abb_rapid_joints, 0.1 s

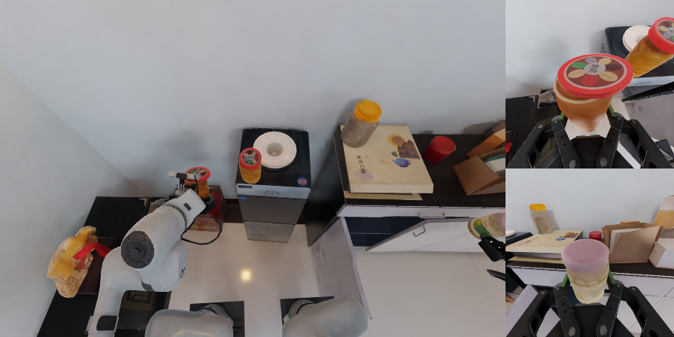R joints 17 -45 -90 -116 40 124 -102, 248 -760 576, 98 6 -20, 7 -100 0, 72. L joints -9 -63 6 -158 3 137 6, 390 176 612, 66 -10 -75, -16 -99 0, 75. Camera 75 -20 1305, 51 1 -86, -4 -100 -4
T_ROB_R: MoveAbsJ [16.7,-45.0,-89.5,-115.6,39.8,123.7,-101.5], vmax, fine, tool0;
T_ROB_R: g_MoveTo 71.5;
T_ROB_L: MoveAbsJ [-8.8,-62.5,5.9,-157.8,2.7,137.0,5.9], vmax, fine, tool0;
T_ROB_L: g_MoveTo 75.0;

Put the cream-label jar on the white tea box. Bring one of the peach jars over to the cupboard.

T_ROB_R: MoveAbsJ [21.0,-45.1,-89.7,-116.3,41.0,128.3,-101.8], vmax, fine, tool0;
T_ROB_R: g_MoveTo 31.0;
T_ROB_L: g_MoveTo 34.4;
